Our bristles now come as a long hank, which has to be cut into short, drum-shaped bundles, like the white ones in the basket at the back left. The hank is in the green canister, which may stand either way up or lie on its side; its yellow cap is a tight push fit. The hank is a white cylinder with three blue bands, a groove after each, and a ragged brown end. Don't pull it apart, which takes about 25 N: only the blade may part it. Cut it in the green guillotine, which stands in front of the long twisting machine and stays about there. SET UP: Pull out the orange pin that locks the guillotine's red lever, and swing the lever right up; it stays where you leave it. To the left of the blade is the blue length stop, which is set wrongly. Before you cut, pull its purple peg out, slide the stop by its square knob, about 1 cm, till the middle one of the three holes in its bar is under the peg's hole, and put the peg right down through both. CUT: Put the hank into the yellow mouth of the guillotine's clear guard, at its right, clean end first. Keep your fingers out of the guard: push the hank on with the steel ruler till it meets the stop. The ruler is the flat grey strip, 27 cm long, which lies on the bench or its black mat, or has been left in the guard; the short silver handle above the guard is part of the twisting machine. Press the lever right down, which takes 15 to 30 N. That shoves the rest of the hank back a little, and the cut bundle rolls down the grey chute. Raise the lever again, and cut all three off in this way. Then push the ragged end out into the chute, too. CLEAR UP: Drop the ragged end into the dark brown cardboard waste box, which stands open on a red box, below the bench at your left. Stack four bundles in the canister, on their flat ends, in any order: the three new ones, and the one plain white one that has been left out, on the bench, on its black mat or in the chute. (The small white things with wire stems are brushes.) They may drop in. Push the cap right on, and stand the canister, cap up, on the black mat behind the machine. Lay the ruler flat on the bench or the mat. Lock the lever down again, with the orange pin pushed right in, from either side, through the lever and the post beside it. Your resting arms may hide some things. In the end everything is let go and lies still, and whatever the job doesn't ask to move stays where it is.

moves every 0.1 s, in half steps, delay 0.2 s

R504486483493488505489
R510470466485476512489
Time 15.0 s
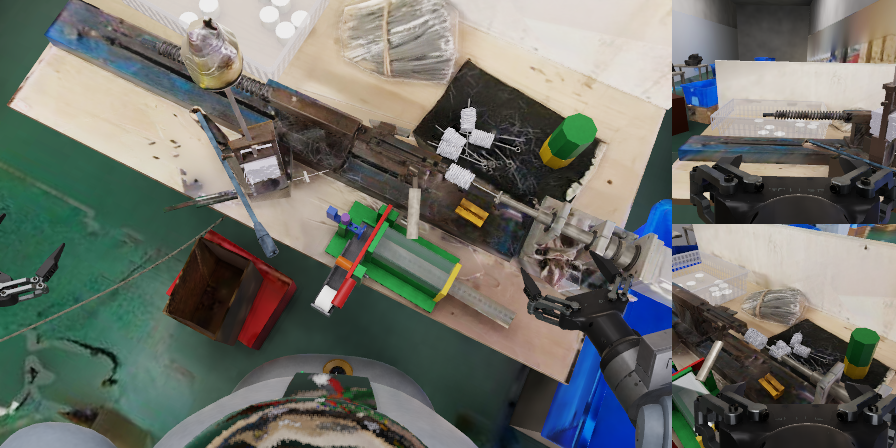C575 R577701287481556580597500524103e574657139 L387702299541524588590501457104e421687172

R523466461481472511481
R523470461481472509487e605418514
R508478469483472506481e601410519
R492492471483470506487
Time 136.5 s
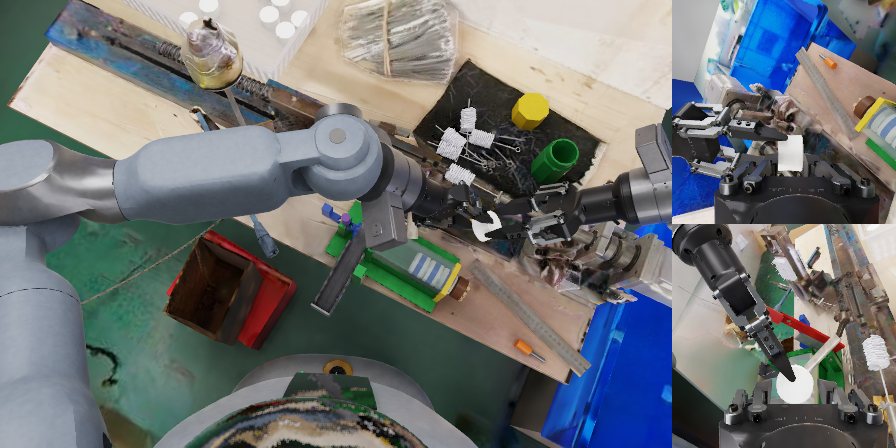C575 R554701299420560500536548580040e630598231 L553701298572569494430571489027e411651291

R498498498500500500491
R498498498498500500491
L500500498500500498516
L500500500500500498516
L498500500500500500513
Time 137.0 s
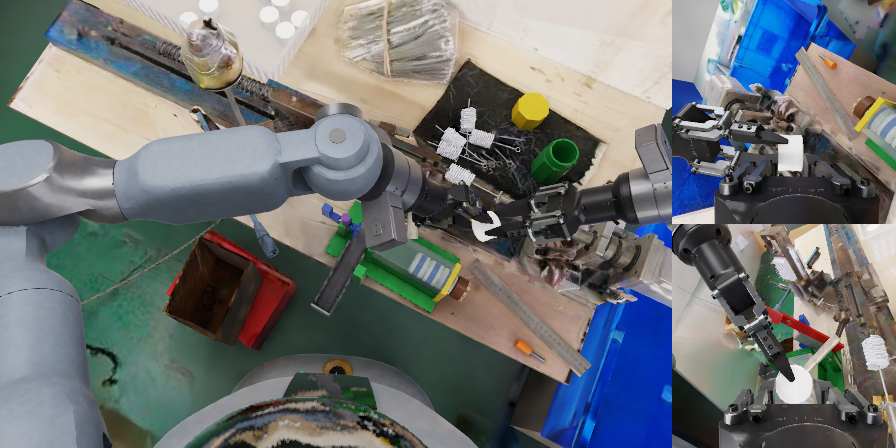C575 R554701299420560499536549579040e630599231 L553701298572569494431571489029e411651291

L498500500500500500505
hold
hold
hold
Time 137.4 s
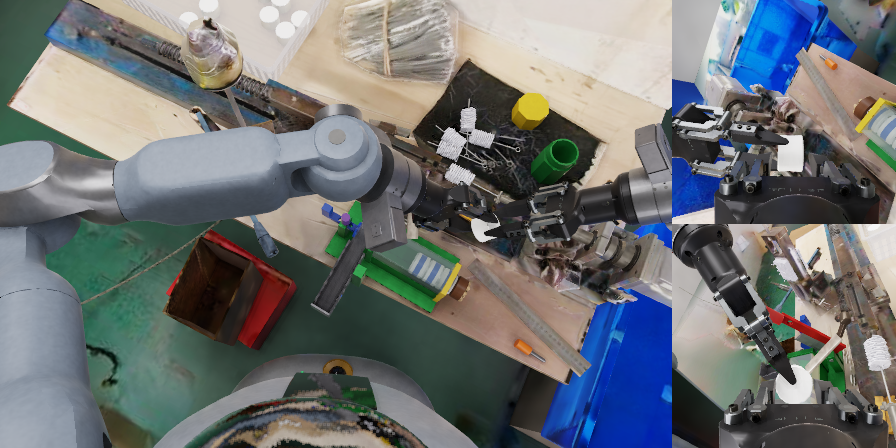C575 R554701299420560499536549579040e630599231 L553701298572569494431571489042e409651290

L478478503
L456458504
L457454508
R524506517505502493490 L463476477493494495500
R549510534510502485490 L459496451483486490500
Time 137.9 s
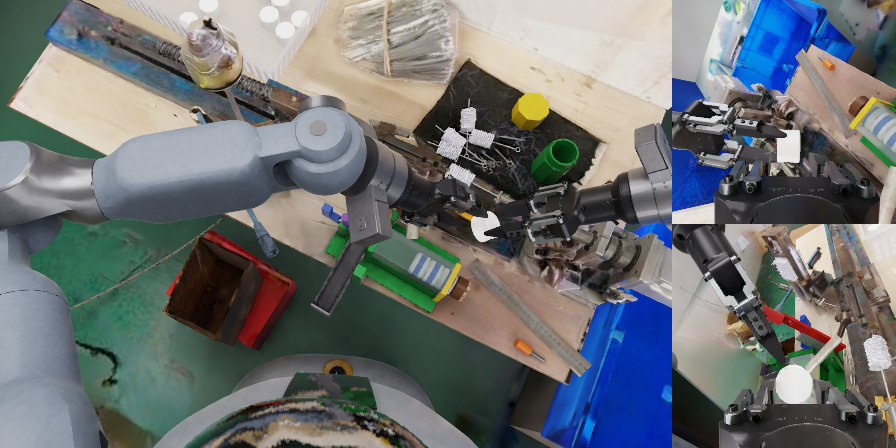C575 R554701299420560499536549579040e630598231 L546695299572569494431571489042e403650288

R558510543512504482490 L456508441481486490500e438534442
R555508547510502481490 L456504445480488488500e439530437
R553510551507498479490 L453502452480486488500
R549506552505498479490 L452506458481484490500
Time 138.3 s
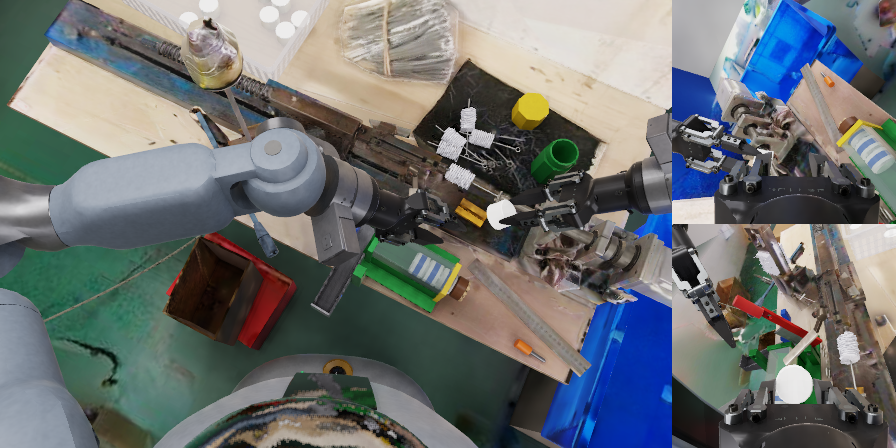C575 R563703305427568504542540582040e629597232 L538694290578562493438574474042e392651279

R549506554505498477490 L451504468480486488500
R552510556505496475490 L443508477480486488500
R548508556505496477490 L442512487481486490500
R549514550505496477490 L441512494480488488500e448490428
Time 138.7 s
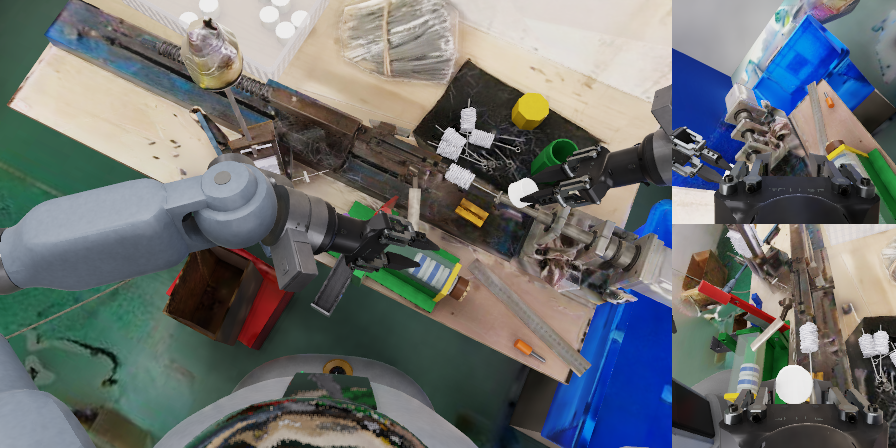C575 R572704316439579505545530584040e626593239 L527696285583555494448574457042e379652265

R553518548505494475490 L434512505480486488500e450486428
R548516546503494477490 L433518513479486491500
R548524546503494477490e481504539 L438518518478486489500
R554534545505494475490e481508539 L435518527478484487500
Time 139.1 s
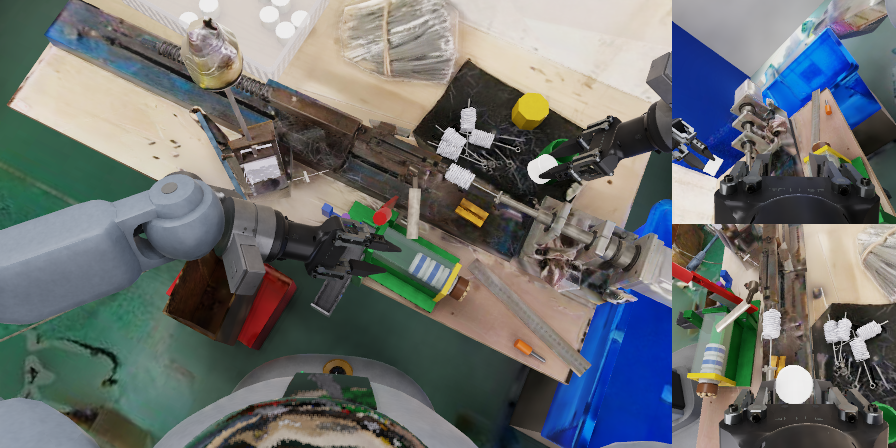C575 R581707326452587505545520587040e622590247 L514697284588547494458570442042e369648252

R545530538505496479490 L443520526481486490500
R543534533504494481490 L462516533481486492500
R546544528503492479490 L477510537480486488500
R546546524503492479490 L479510539483488490500
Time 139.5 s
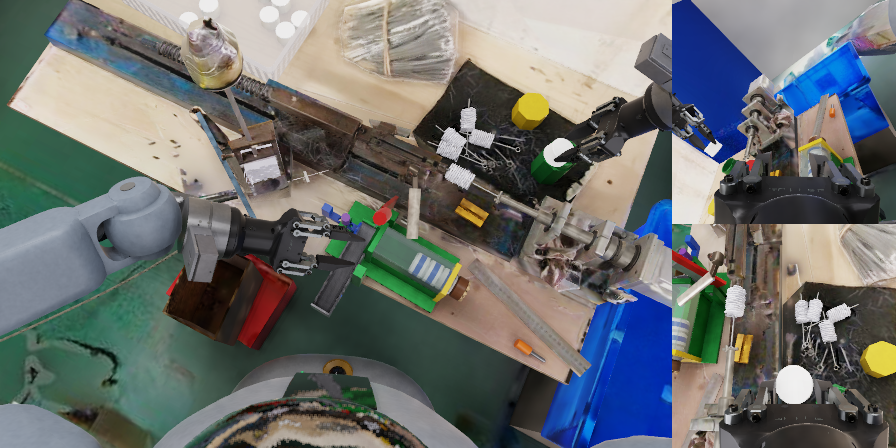C575 R590713334465593506544511589040e618591255 L505699289592538496470564429042e364644245

R528528512500494488490 L485512524489492495500
R523524509501496492490 L505506524491494495500e510522503
R526526511503496490490 L518500526489494493500
R525526509501496490490 L518502528489494495500
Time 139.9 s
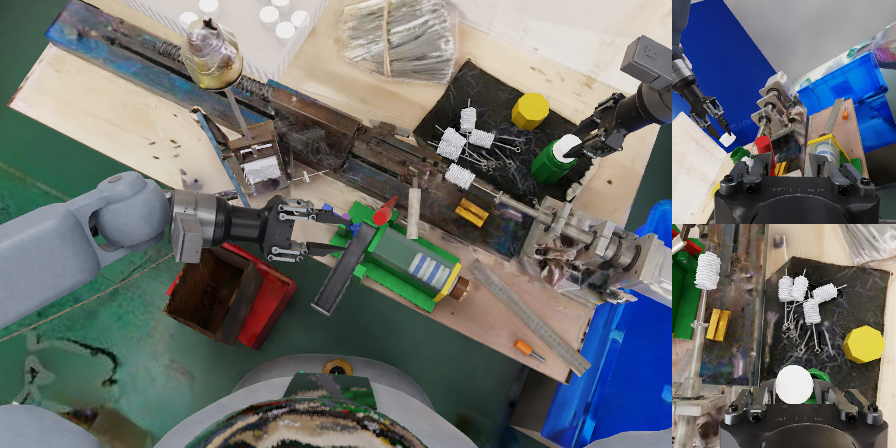C575 R596719338474596506540505591040e614592261 L502700294594533499479559422042e365645245

R519520508501496492490 L513506522492494497500
R517516508501498494490 L513502519496496497500
R515516504501498494490 L510500517496498499500
R515514504501498494490 L508500517496498499500
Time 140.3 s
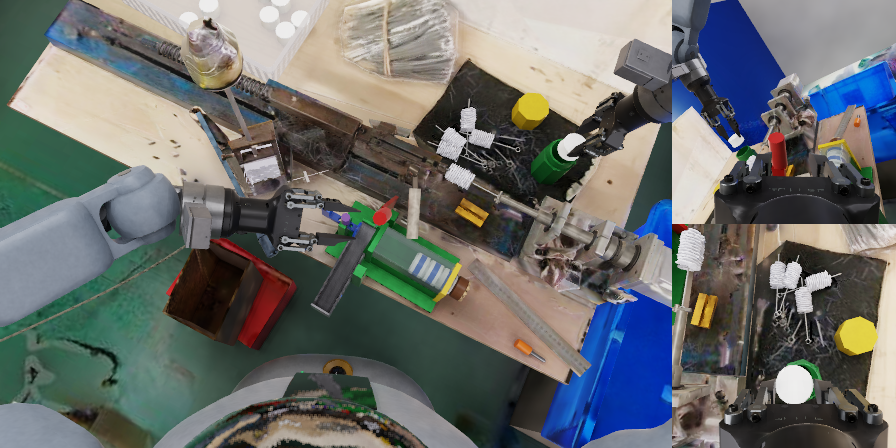C575 R599723340479598507538502592040e613594263 L506700298596530500483555418042e367649247

R512512502 L508500515496496499500
R512512502499498496490 L508502513496496497500
R515512504499498494490 L508500513
R510508503 L505502509
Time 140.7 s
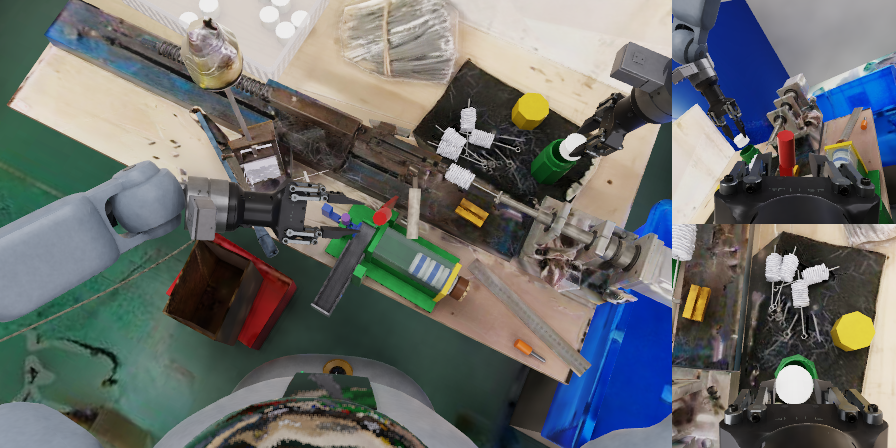C575 R601725340482598507537501593040e612594265 L507700301596528502486552416042e368651248

R506504499 L503502504
R506504497
R506504497
R506504497
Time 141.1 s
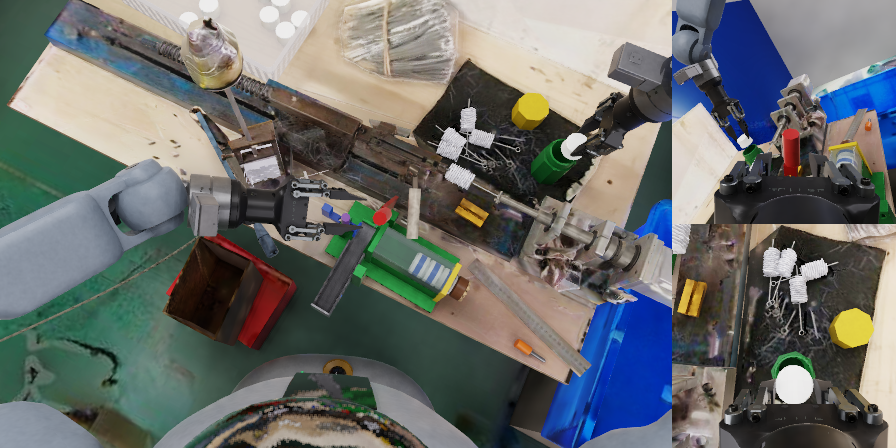C575 R602726341483598507537500593040e611595266 L508700302596528502487552416042e369652249

R504502497
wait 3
R493510505 L520506499
R485518508 L538512497
R485522506 L548514496
R493518505 L546518496
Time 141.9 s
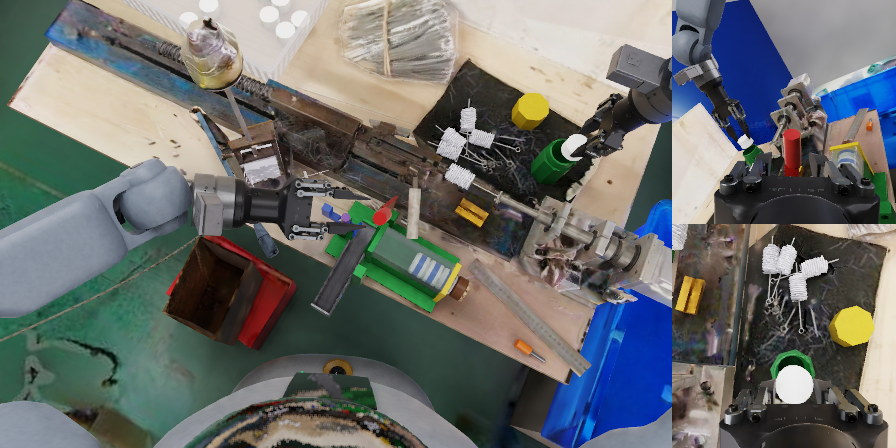C575 R601728341484598506537500593040e611596266 L512701302596527502487552416042e371654250

R498518502 L528512496498500500483
R498518502 L508506497498500500483
R498512502500500502517 L498504500498498500487
R498504502500500502517 L498504500
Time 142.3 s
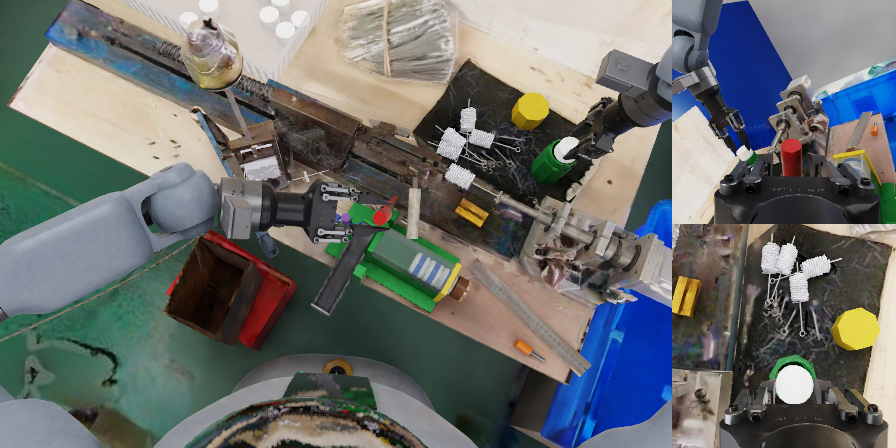C575 R600732341484598506537500593040e610598268 L518702302596527501487552416029e374658253

R498498502502500500513 L498504500
R496498503
hold
hold
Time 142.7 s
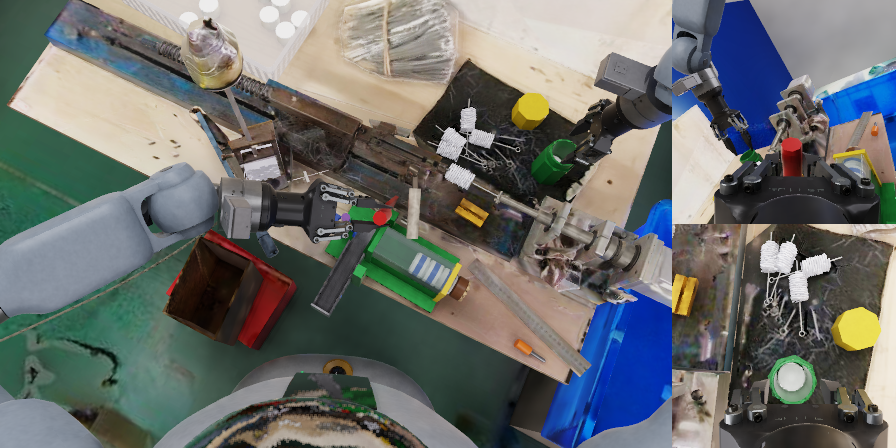C575 R600733342484598507536500593055e610599268 L518703302596527502487552415026e374658253

hold
R500478502
R500458500
R491450481496500501500
R480452456492500499500
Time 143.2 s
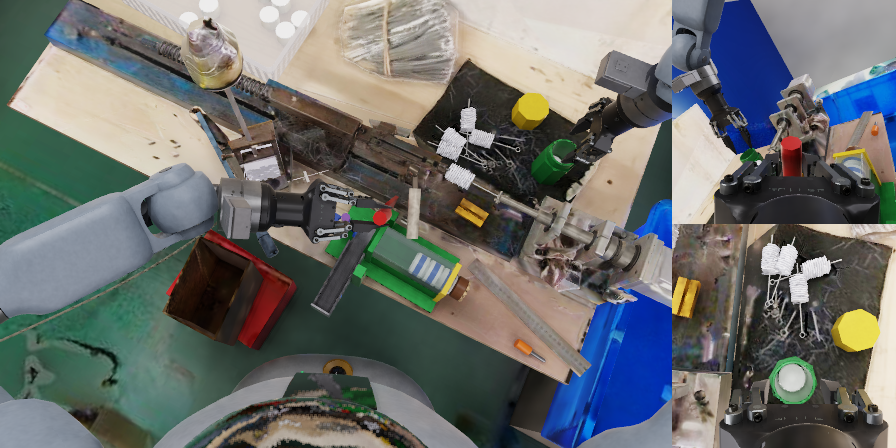C575 R600728342484598507537499593055e611596267 L517703302596527502487552415026e374658252

R475454445492500497500
R479468462
R479470462494500501500
R480462452492502499500
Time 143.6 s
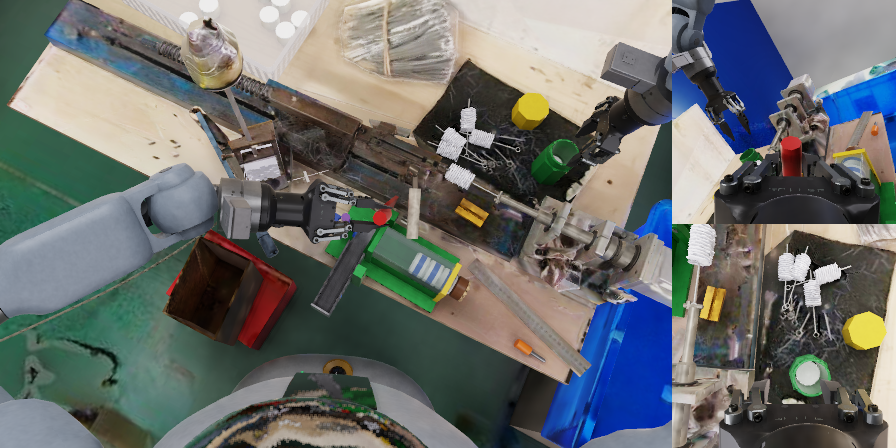C575 R596719335485599503537503593055e612588261 L517703302596527502487552415026e374658252

R475452447492502499500
R481468464
R483470462494500499500
R482462452492500497500
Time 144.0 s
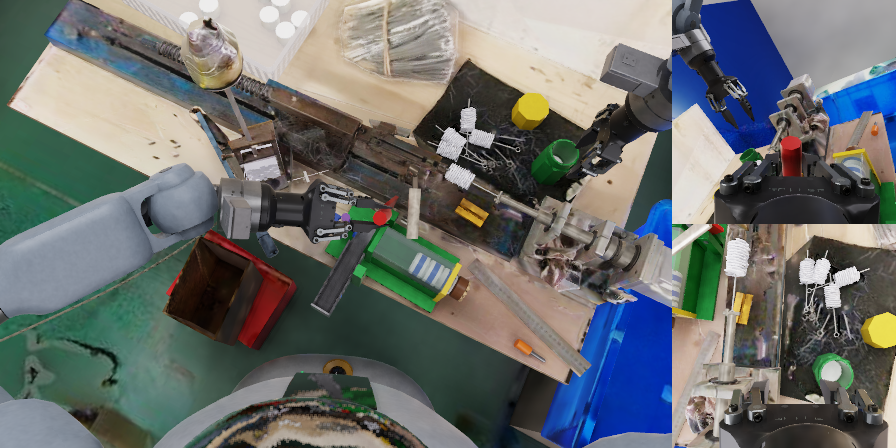C575 R593712327485599499539507592055e614582256 L517703302596527502487552415026e374658252

R473450447492500497500
R481468464
R483470462496500501500
R481464450494502499500
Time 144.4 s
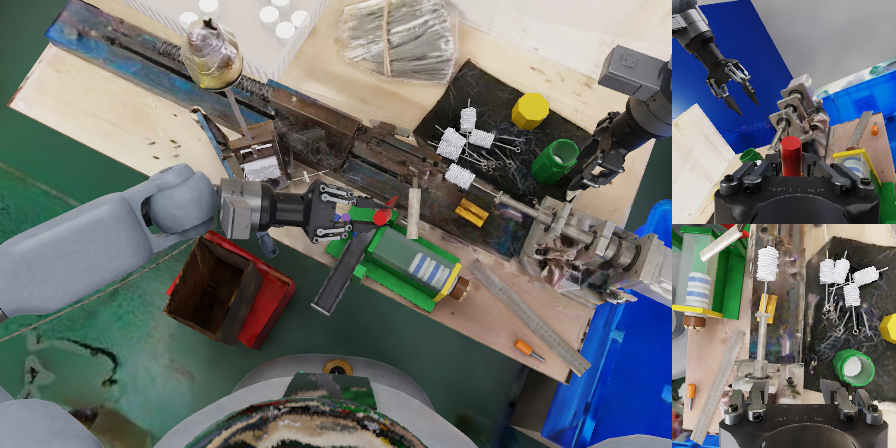C575 R589704318487599494539511591055e614577250 L517703302596527502487552415026e374658252

R475454445492502499500
R481472464
R485480460498504498496e485460480
R483476444496508499500e482450470
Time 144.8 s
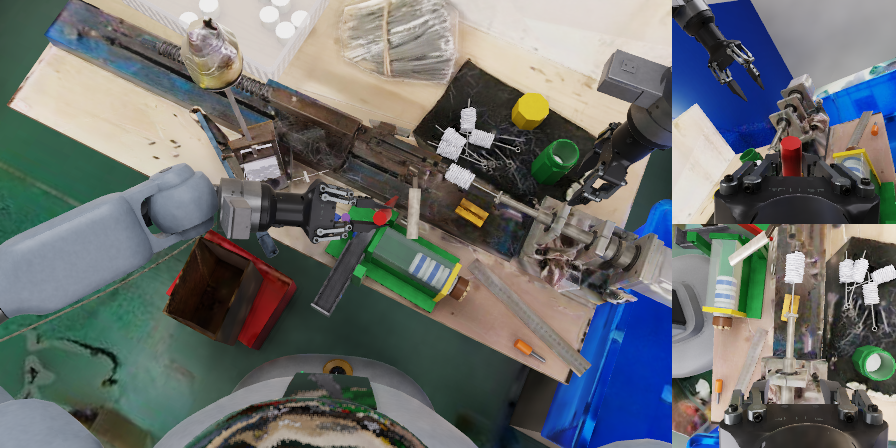C575 R586697310487599490541514590055e614571244 L517703302596527502487552415026e374658252

R478468436496506497500
R481478434498508498500
R478486428500510500500e497466446
R478492428500512500500e488462451
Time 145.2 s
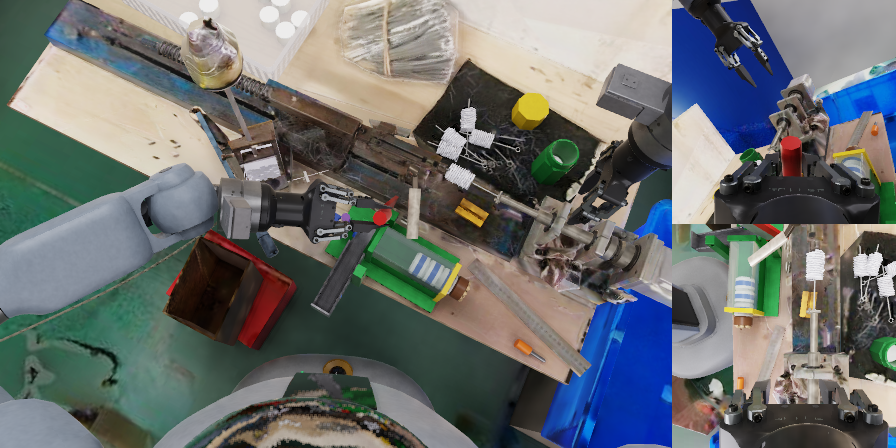C575 R583692299488599489547515587052e613564237 L517703302596527502487552415026e374658252

R485502429502514498495
R488516425504516497495
R486520425504516499500e503488443
R489532433504514499500e492482467
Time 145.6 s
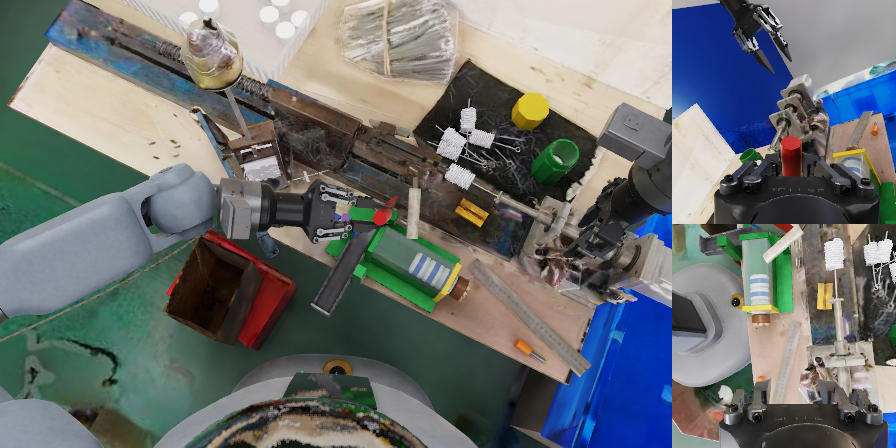C575 R580692286489599492556513582049e613560227 L517703302596527502487552415026e374658252

R502546441504512497500
R501544449502510498500
R501550460500508500500e494496517
R508560467502506498500e489494538
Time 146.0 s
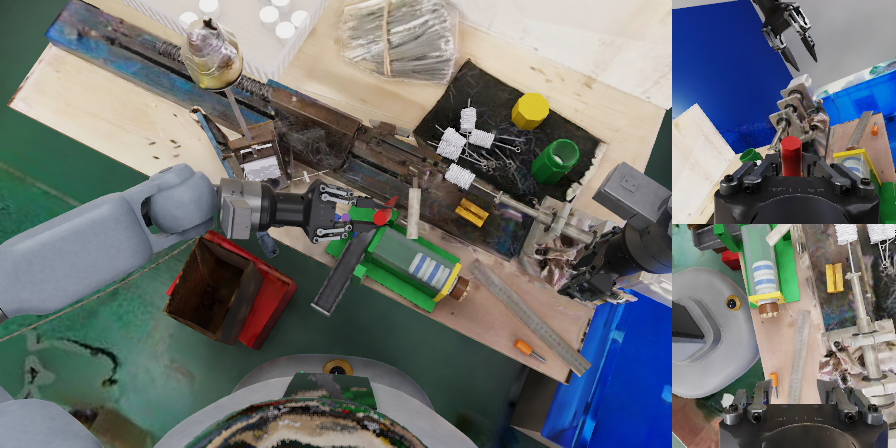C575 R580700275489599497564509576048e614560221 L517703302596527502487552415026e374658252

R515562464499504494500
R512564468497504496500
R513568478e505524554
R518572482500504498500e500524564
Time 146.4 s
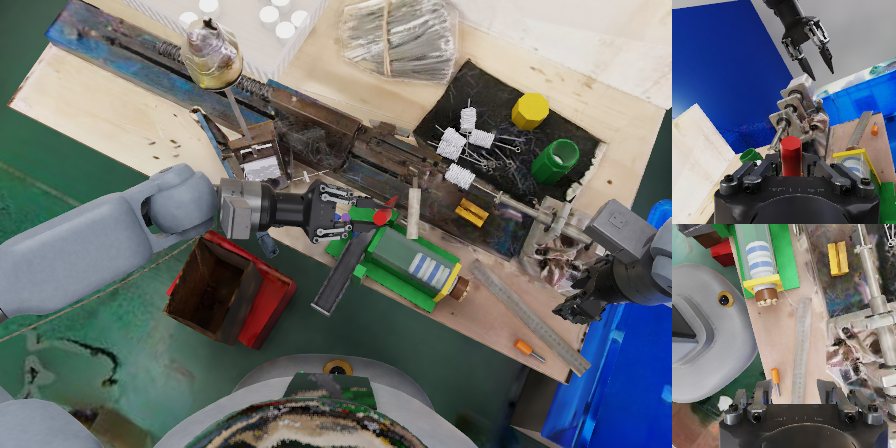C575 R582711270492600499567507574048e615562226 L517703302596527502487552415026e374658252

R518546485
R512548484499502496500
R517560490e510538543
R518572482499502496500e511548551
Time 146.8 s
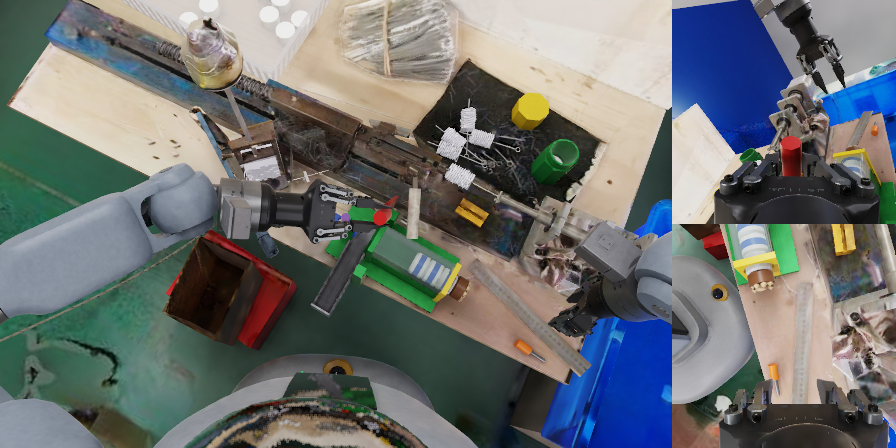C575 R585722268494600500568504573048e616568235 L517703302596527502487552415026e374658252

R517548488
R510548487498502498500
R515562490500502498500
R520570485499504496500
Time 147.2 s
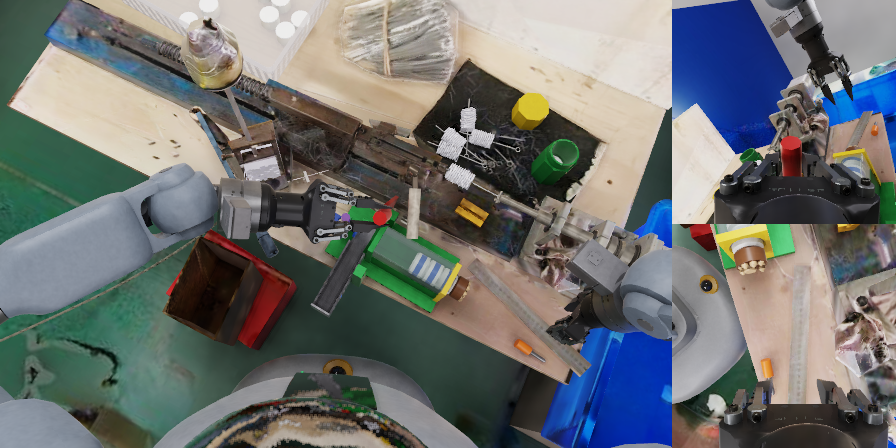C575 R588733266496600500569503573048e619576241 L517703302596527502487552415026e374658252

R515548488e507540523
R511538492e501530522
R513538494502500498500
R513536492
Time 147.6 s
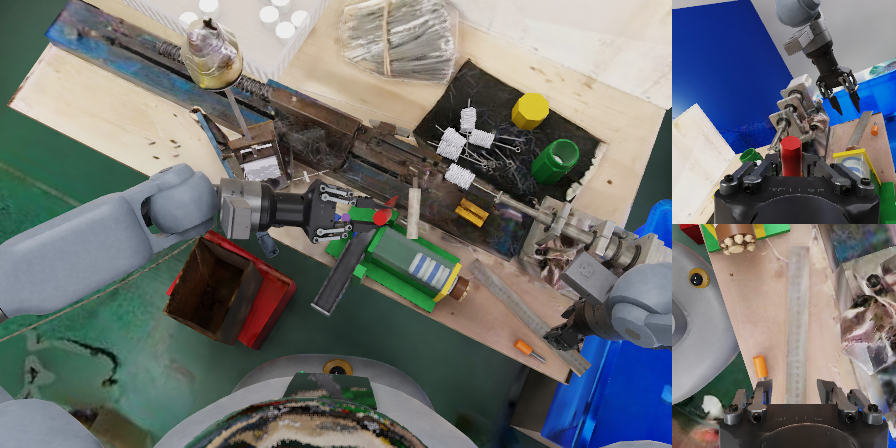C575 R591744264497600500570502571048e621585245 L517703302596527502487552415026e374658252

R507530491500502498500
R507524495
R505520495
R505516495
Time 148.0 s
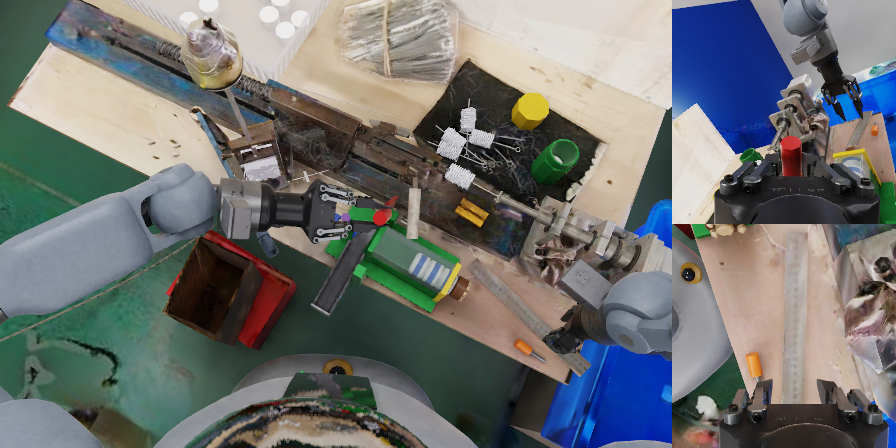C575 R593750263498600500571501571048e622590247 L517703302596527502487551415026e374658252

R504514497500500498500
R506514497
R503514496
R504512497
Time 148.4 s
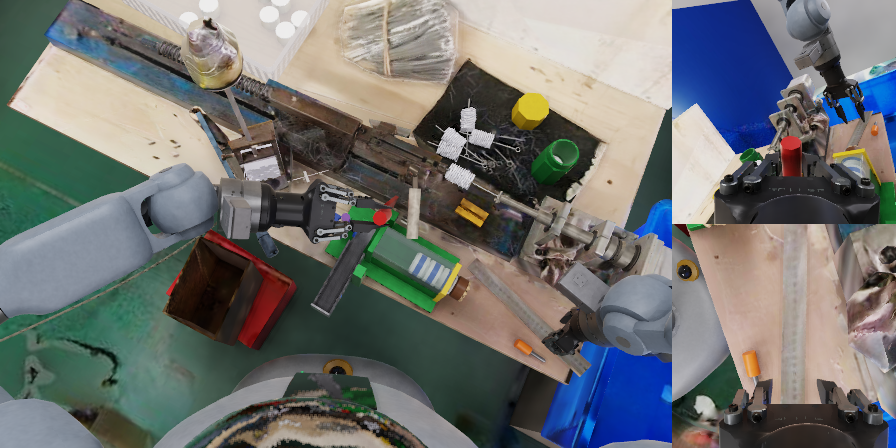C575 R593753263499600500571500571048e622592248 L517703302596527502487551415026e374658252

R502506498
hold
hold
hold
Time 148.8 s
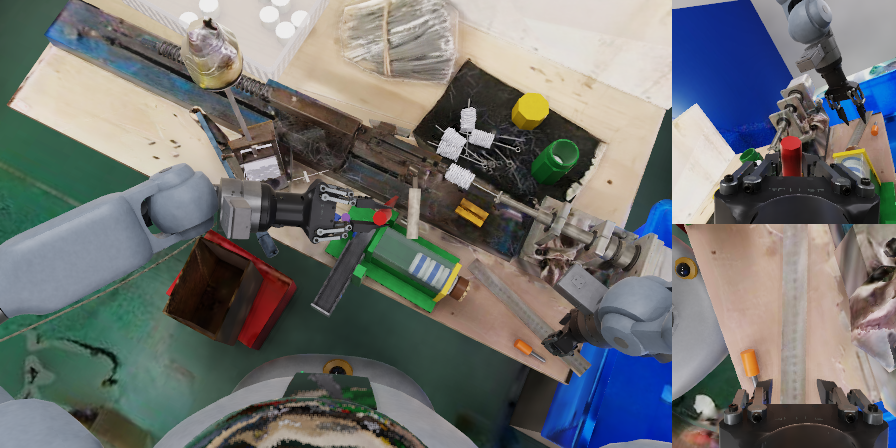C575 R594754263499600500571500571048e623594248 L517703302596527502487551415026e374658252

R500506498502502498500
R499510496
R495510495498504500500
R497510496
R500512500
R499514496
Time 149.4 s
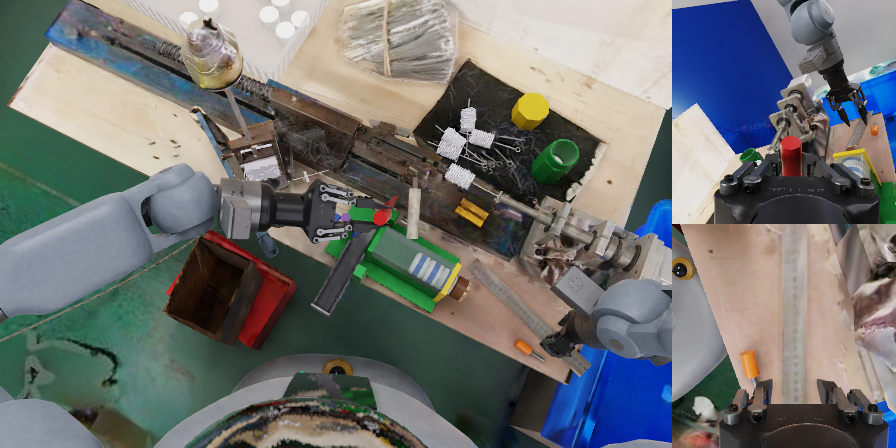C575 R594756262500600501572500569048e623596249 L517703302596527502487551415026e374658252

R500514498
R502514500
R502514502
R500514502
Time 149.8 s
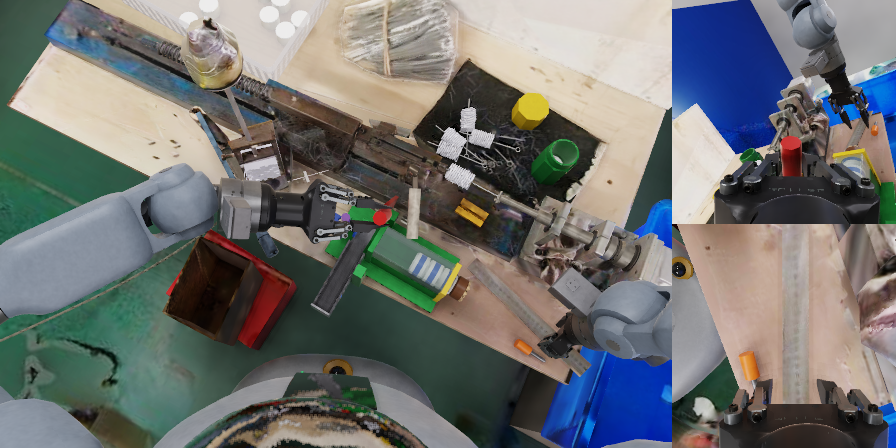C575 R594759262500600500572500569048e623598250 L517703302596527502487551415026e374658252

R500500500
R500500500
R498506498
R500504498
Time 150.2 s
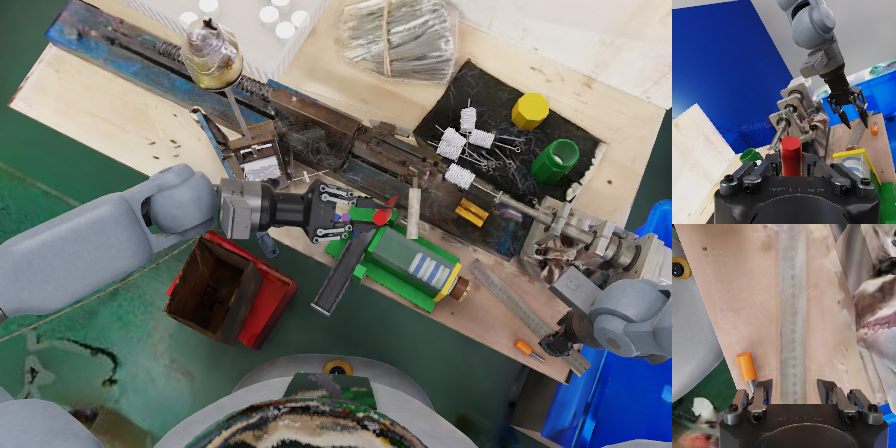C575 R594758262500600500572500569048e623598250 L517703302596527502487551415026e374658252

R500500500500500500467
R500500500500500500467
R500500500500500500476
R500500500500500500486
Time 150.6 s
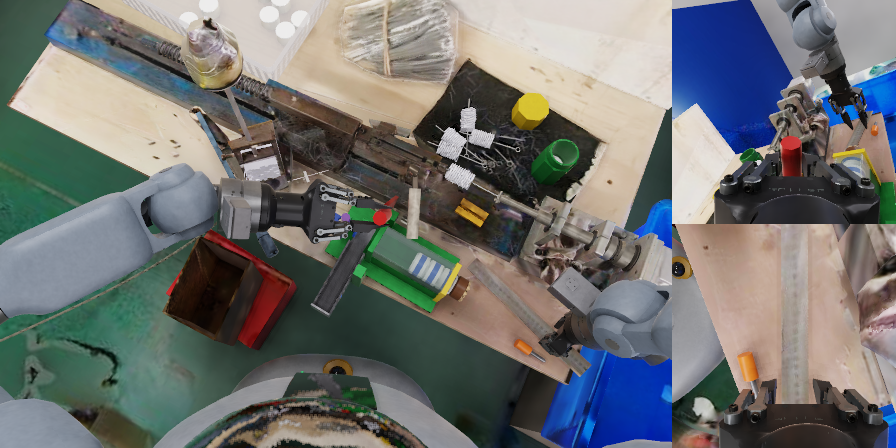C575 R594759262500600500572500569030e623598249 L517703302596527502487551415026e374658252

R500500500500500500486
R500500500500500500486
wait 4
R513476490
R523452479
R516442470500486500490
R504444467500474502490
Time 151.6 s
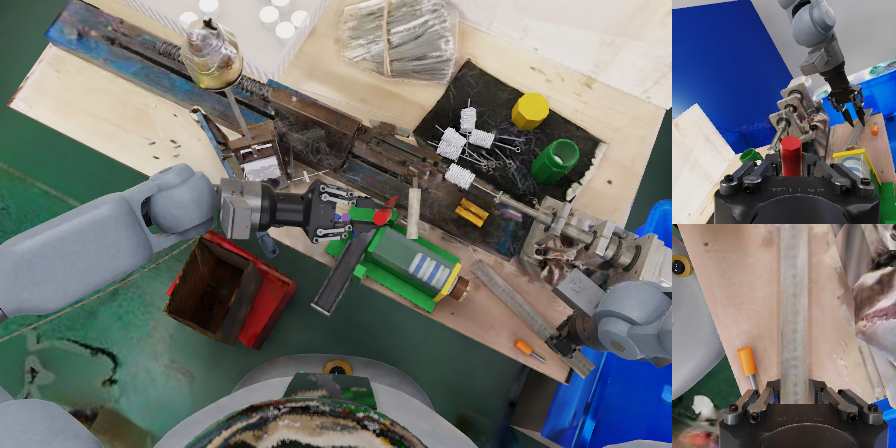C575 R597754260500600500572500569030e623594248 L517703302596527502487551415026e374658252

R495446464500466502490
R495450464500462500490
R493470475498478500490e486466500
R494488489498494500490e499490492
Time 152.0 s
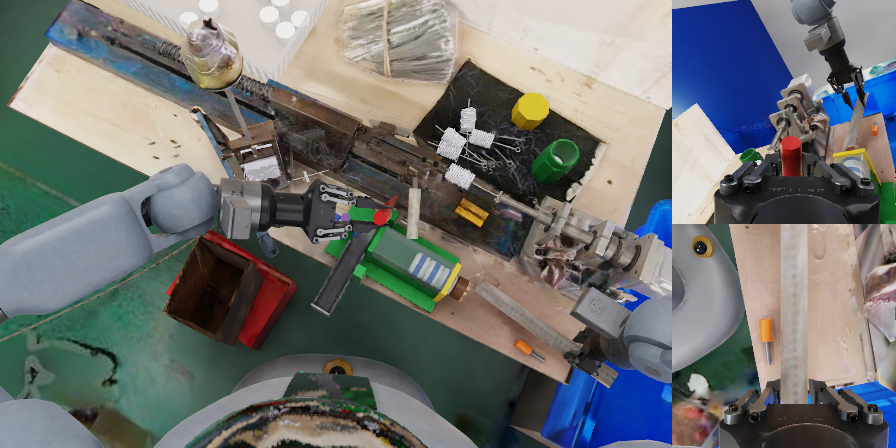C575 R597744254500600501554499584030e620583245 L517703302596527502487551415026e374658252

hold
hold
hold
hold
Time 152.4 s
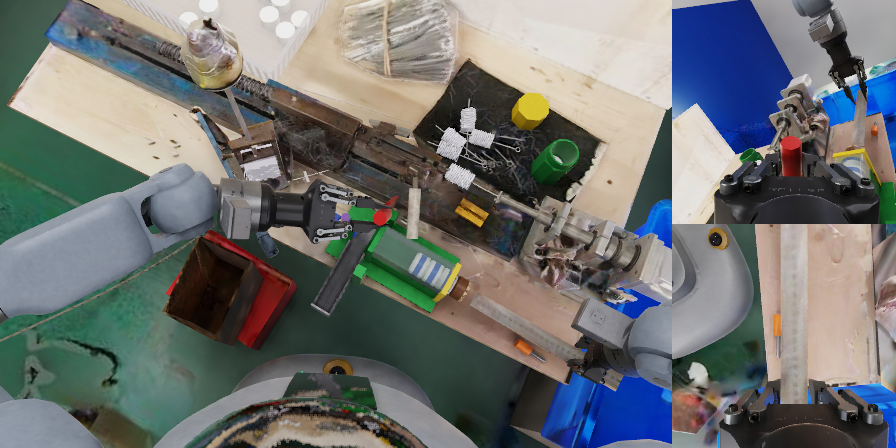C575 R597742253500600500552500586030e619580245 L517703302596527502487551415026e374658252

R491500505
R481500513
R476500517
R476500515
R465502523
R449500529
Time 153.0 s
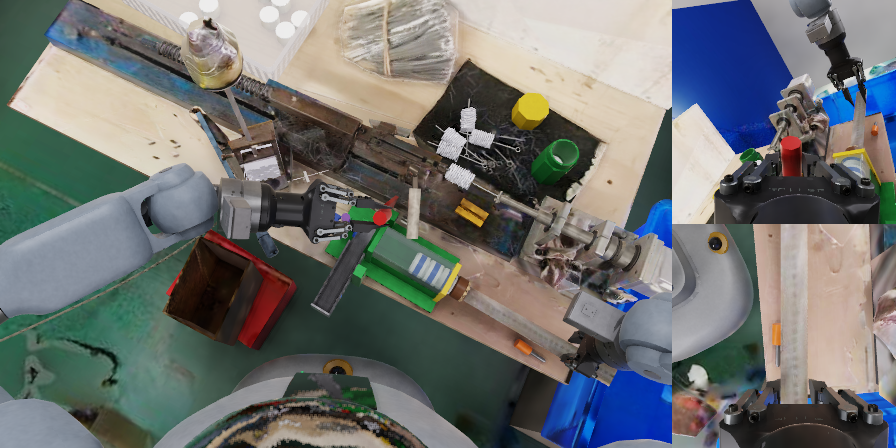C575 R594742255500600500552500586030e619581246 L517703302596527502487551415026e374658252

R441500530
R443500530
R447500527
R455500524
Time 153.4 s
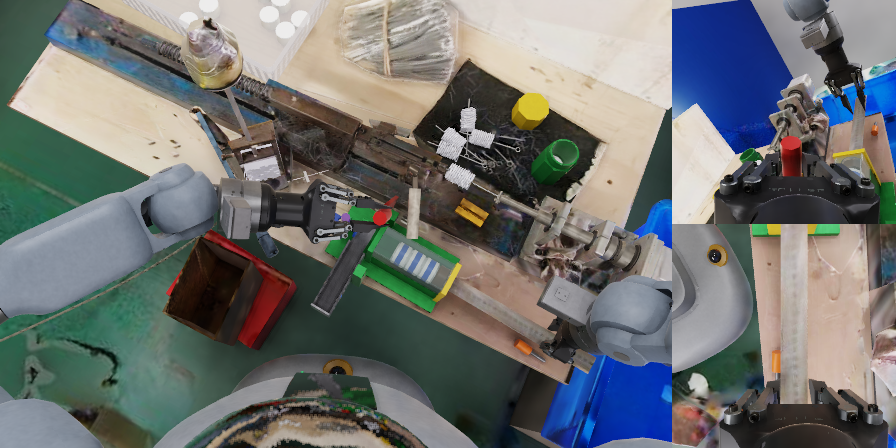C575 R584742261500600500552500585030e618584250 L517703302596527502487551415026e374658252

R464502517e470500546
R479502511e468490545
R483500508
R483500508
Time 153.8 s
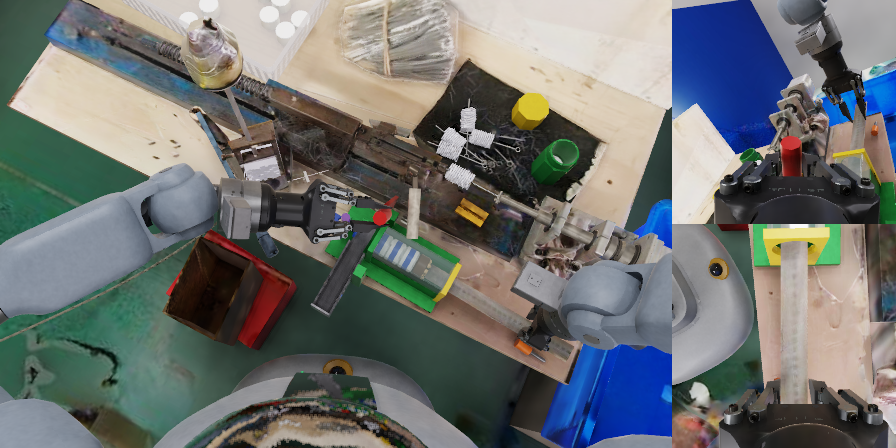C575 R577742265500600500552500586030e616586255 L517703302596527502487551415026e374658252

R481500511
R485500508e476494529
R487500508e472492532
R489502508
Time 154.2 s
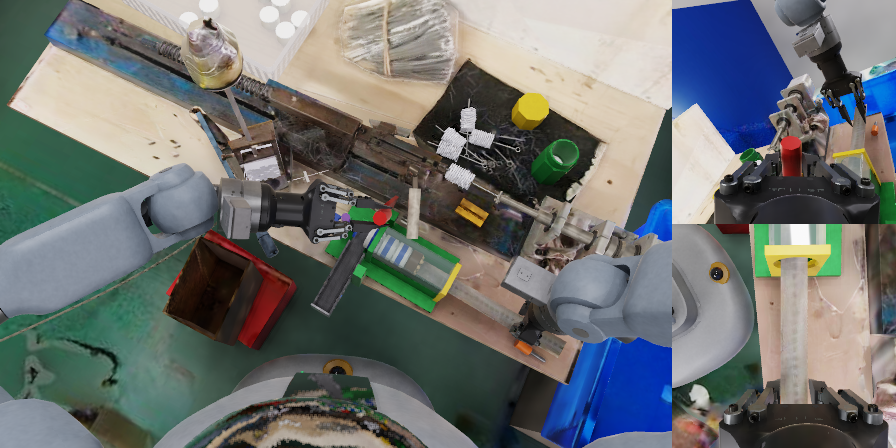C575 R574742267500600500552500585030e613585260 L517703302596527502487551415026e374658252

R489502506
R489500508
R495500505e486496514
R498502502e487496512
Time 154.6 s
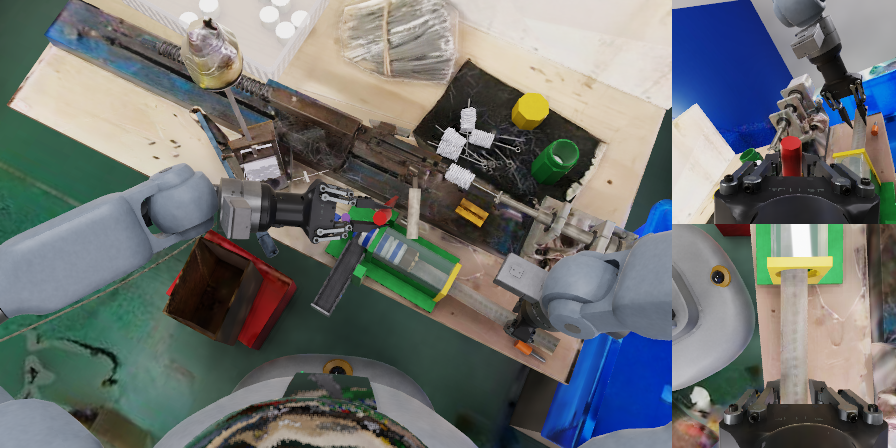C575 R572742268500600500552500586030e609585263 L517703302596527502487551415026e374658252

hold
hold
hold
R497500504
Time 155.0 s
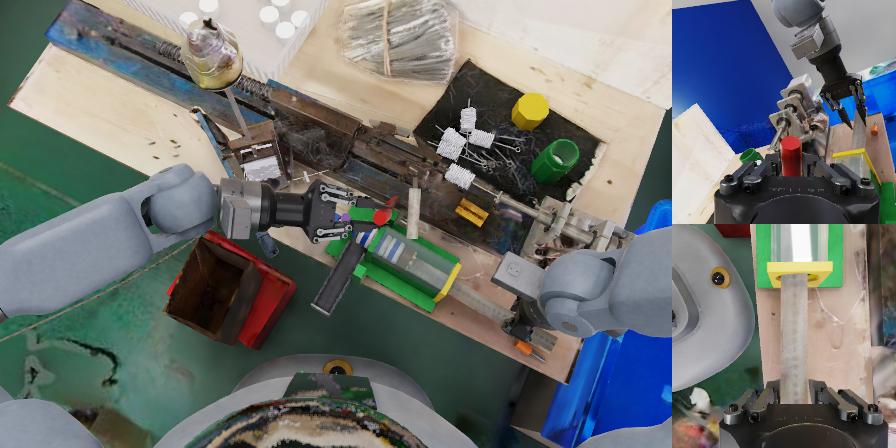C575 R571742268500600500552500586030e608584265 L517703302596527502487551415026e374658252

R491500507
R489500508
R489500508
R487500508e480496519
R489500508e479494521
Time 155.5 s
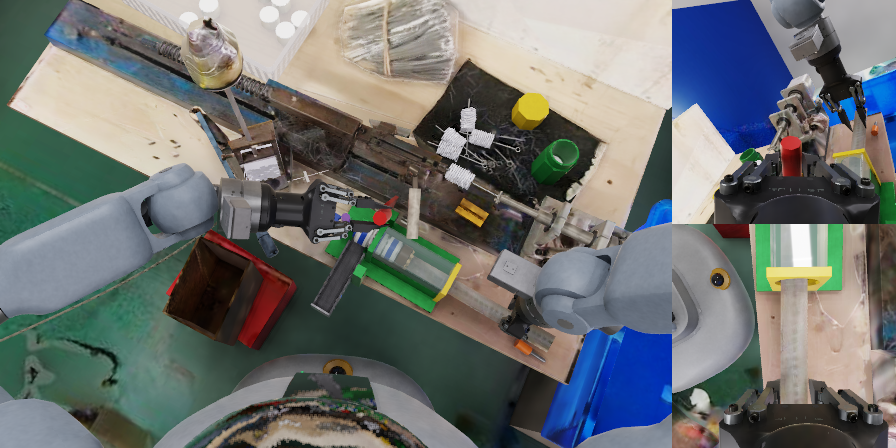C575 R570742269500600500552500585030e607585266 L517703302596527502487551415026e374658252

R487500510
R500500500500500500490
hold
hold
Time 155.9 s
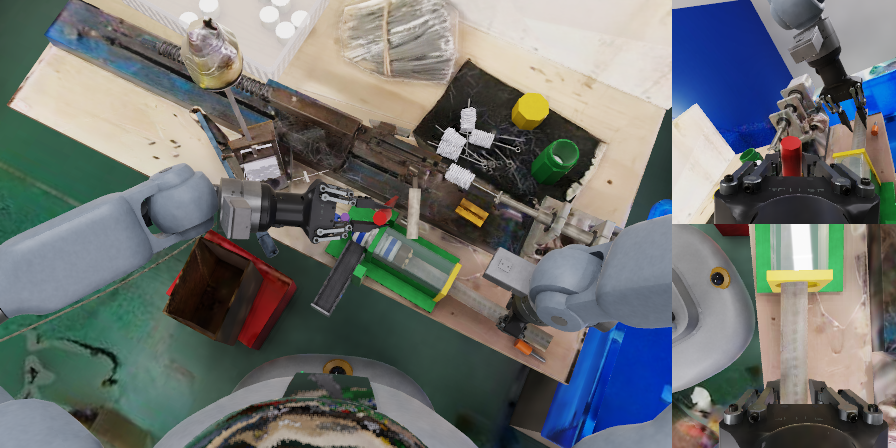C575 R569743269501600499552500585030e605584268 L517703302596527502487551415026e374658252

hold
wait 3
R509500495 L490508483512504500500
R519500489 L482514468522506501500
R517500490 L478518456524508501500
